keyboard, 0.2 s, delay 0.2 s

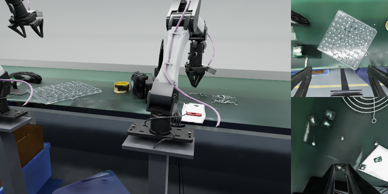R 233 261 974, 2 100 3, 22 3 -98, 18. L -524 37 1013, 13 89 44, 97 -2 -26, 90. Camera 337, 0 32 95, 100 0 0

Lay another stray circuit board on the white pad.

R> a9 f1 s23 k1 e1 x14
